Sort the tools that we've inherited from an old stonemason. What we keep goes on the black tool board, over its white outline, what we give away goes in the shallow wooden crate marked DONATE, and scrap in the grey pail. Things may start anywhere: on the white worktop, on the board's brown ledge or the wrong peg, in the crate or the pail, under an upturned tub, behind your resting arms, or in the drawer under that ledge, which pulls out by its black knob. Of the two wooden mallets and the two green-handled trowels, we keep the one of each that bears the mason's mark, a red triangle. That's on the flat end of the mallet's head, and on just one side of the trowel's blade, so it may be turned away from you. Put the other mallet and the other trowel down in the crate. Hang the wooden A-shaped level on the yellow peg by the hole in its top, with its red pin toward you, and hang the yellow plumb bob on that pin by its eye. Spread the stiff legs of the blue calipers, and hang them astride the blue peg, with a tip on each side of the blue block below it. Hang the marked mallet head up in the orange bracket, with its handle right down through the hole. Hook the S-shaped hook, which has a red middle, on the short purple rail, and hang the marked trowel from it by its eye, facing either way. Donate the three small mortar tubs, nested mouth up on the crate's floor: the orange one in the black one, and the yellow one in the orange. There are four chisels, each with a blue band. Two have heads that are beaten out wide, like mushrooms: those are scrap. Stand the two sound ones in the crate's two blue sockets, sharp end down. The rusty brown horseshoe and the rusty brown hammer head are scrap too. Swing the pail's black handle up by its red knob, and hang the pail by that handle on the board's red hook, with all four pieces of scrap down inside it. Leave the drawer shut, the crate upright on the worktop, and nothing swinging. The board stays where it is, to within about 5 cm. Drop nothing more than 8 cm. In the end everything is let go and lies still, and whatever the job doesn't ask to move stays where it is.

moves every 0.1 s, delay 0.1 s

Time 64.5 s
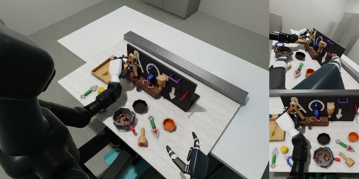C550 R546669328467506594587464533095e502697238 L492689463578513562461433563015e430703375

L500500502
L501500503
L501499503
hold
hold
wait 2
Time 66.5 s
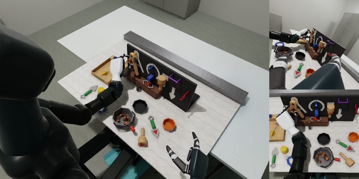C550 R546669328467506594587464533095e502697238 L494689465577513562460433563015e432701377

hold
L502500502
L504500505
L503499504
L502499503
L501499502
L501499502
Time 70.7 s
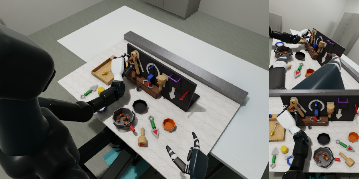C550 R546669328467506594587464533095e502697238 L495689467574512566457433561015e434698380

L501500501499498500490
hold
L502499501
L502499501500498500490
L502499501
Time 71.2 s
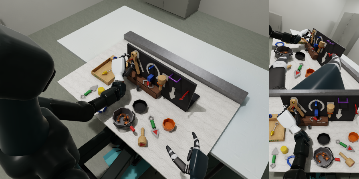C550 R546669328467506594587464533095e502697238 L495689467573513567456433560015e436696379

L502499501
L501500501500498501490
Le508492498
L501500500500498500490e508492497
L500502500498497498490
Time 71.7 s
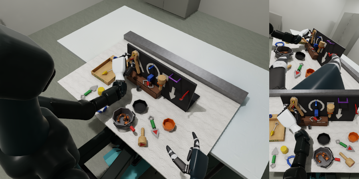C550 R546669328467506594587464533095e502697238 L496689468571514569456433559015e438694380

L501501499
hold
hold
hold
hold
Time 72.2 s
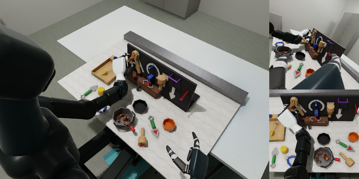C550 R546669328467506594587464533095e502697238 L496689468570514570454434559015e439692380

hold
hold
L500500500500500501528
L500500500500500501528
L500501500500501500519
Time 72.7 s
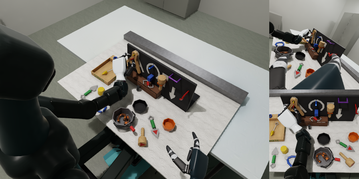C550 R546669328467506594587464533095e502697238 L496689468570514570454434559023e439692380

L499502500500500500506
hold
hold
hold
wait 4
L491500493
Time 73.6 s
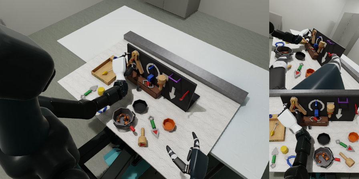C550 R546669328467506594587464533095e502697238 L496688468570514570454434559032e439693379

L482500486
L476504486500500502500
L475509490500500504500
L478510499502499510500
L481511505503499516500
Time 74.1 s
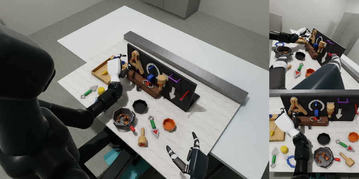C550 R546669328467506594587464533095e502697238 L488689464569516571457431558033e434701371

L483512509500499519505
L479511512499497520505
L479511512496496519505
L480511511493495517500
L480511511490493514505e501500497
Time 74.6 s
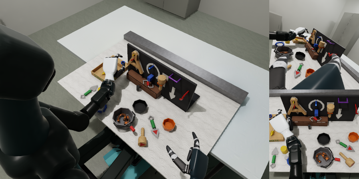C550 R546669328467506594587464533095e502697238 L480694469558540571479423560034e428706371

L481510510489493513500e505496498
L482510509486492510500
L486506507485492508500
L487504506484492506505
L487504507484492505505
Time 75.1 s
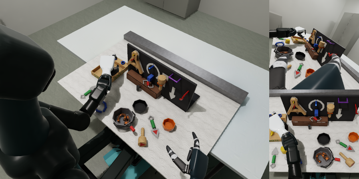C550 R546669328467506594587464533095e502697238 L471701473538567564486436575035e430705371

L487503506484492504500
L487503506484493504500
L487502506484493503500
L485502507484492503500
L486502507483492503505
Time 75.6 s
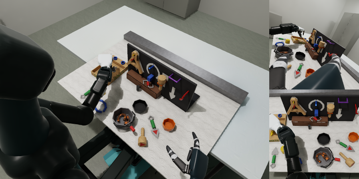C550 R546669328467506594587464533095e502697238 L464706474524586545480460589036e435698376

L488503506483493503505
L487502506483493502500
L487502505482494502500
L487503504482494501500e500480529
L487502504482494501500e498479529
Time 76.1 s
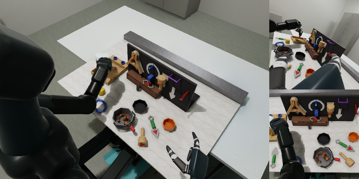C550 R546669328467506594587464533095e502697238 L457710475515597517470488595037e438689387

L486504504482495501500
L487504503482496500500
L488505502483497499500
L491506501484498499500
L495503501490499499500e501483512
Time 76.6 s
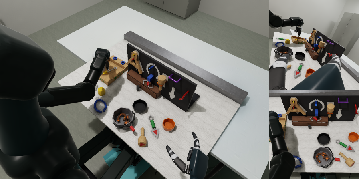C550 R546669328467506594587464533095e502697238 L451714475514598487464517592037e437681398

L498503501496500499500e504490503
L502504499
L503508497498501500500
L502509498
L501509499
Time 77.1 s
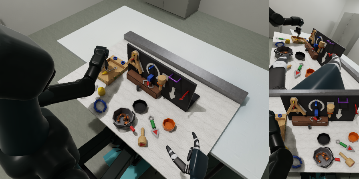C550 R546669328467506594587464533095e502697238 L450717475515597480464524590037e437677401

L500508499499500500500
L500506499
L499504499
L499503500
L500502500
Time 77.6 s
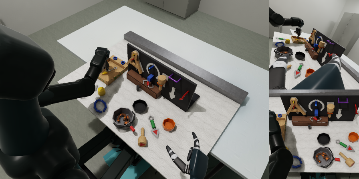C550 R546669328467506594587464533095e502697238 L451719475514597479464525590037e436677401

hold
hold
hold
hold
hold
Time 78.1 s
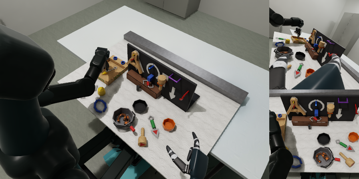C550 R546669328467506594587464533095e502697238 L451719475514597479464525590037e436677401

hold
hold
L500507499
L501512498
L500513496
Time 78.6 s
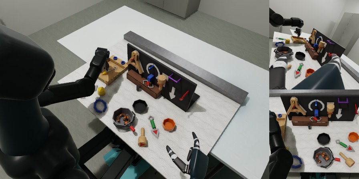C550 R546669328467506594587464533095e502697238 L451720475515597480464524590037e436678401

L500511497
L501509498
L502509497
L502509497
L502507497
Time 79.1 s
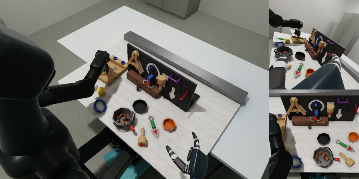C550 R546669328467506594587464533095e502697238 L450724475515597480464524590037e435680401

L501506498
L502509497
L502509497
L501508496
L501508496
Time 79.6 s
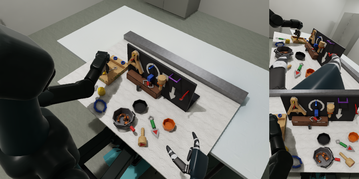C550 R546669328467506594587464533095e502697238 L450725475515597481463524590037e435680401

L501508496
L501508496
L501509496
L501508496
L501508496
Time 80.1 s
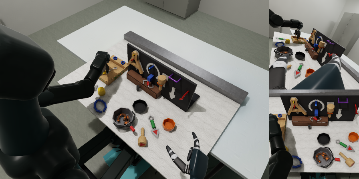C550 R546669328467506594587464533095e502697238 L450725475515597481463523590037e435680401

L501509496
L501508496
L501508496
L501508496
L501508496
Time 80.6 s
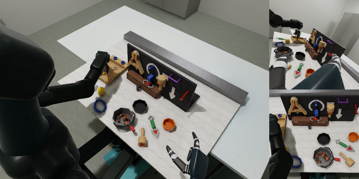C550 R546669328467506594587464533095e502697238 L450725475515597481463523590037e435680401

L501508496
L501508496
L501508496
L501506496
L502504496
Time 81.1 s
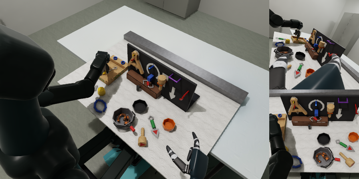C550 R546669328467506594587464533095e502697238 L450725475515597481463523590037e435680401

L501504496498500500460
L501504496498500500460
L501502498499501500484
L501502498499501500484
L501502498499500500484
